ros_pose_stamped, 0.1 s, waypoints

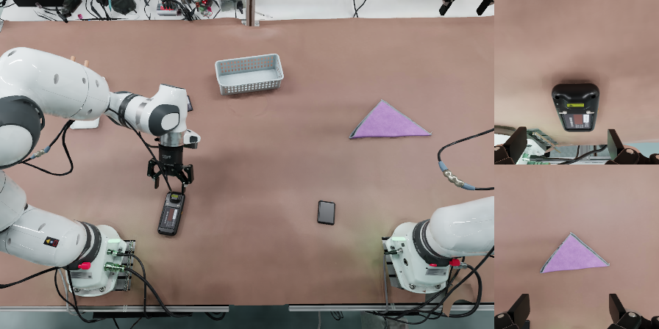R 538 -532 454, -10 -3 -99, -3 -100 3, 88. L 175 289 71, -70 13 -71, -19 -98 1, 88. Camera -98 28 1036, 35 0 -94, -1 -100 0
right_pose: {position: {x: 0.5377, y: -0.5319, z: 0.4538}, orientation: {x: 0.998, y: -0.018, z: -0.052, w: 0.016}}
right_gripper: {position: 0.0880}
left_pose: {position: {x: 0.1749, y: 0.2891, z: 0.0714}, orientation: {x: -0.919, y: 0.091, z: 0.382, w: 0.034}}
left_gripper: {position: 0.0880}

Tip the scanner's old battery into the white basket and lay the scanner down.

left_pose: {position: {x: 0.1683, y: 0.2853, z: 0.0697}, orientation: {x: -0.922, y: 0.081, z: 0.377, w: 0.028}}
